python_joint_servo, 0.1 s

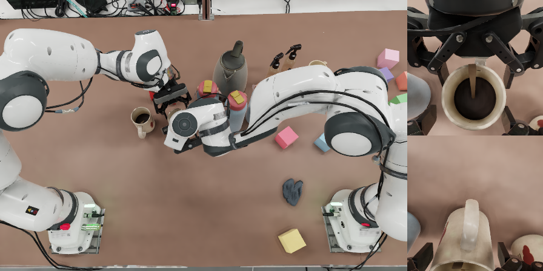R joints 47 40 21 -98 -58 144 -95, 336 128 72, 40 16 -90, -39 92 -2, 86. L joints -21 25 -17 -116 -21 126 134, 377 137 84, -40 -19 -89, -39 92 -2, 85. Camera -89 8 1036, 36 2 -93, -1 -100 -2
right.servo_j([0.823, 0.691, 0.360, -1.718, -1.013, 2.512, -1.664])
right.gripper.move(0.086)
left.servo_j([-0.369, 0.435, -0.303, -2.030, -0.362, 2.206, 2.335])
left.gripper.move(0.085)

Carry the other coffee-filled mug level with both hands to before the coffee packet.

right.servo_j([0.798, 0.566, 0.410, -1.822, -0.961, 2.479, -1.674])
left.servo_j([-0.341, 0.375, -0.296, -1.995, -0.336, 2.107, 2.321])
left.gripper.move(0.086)
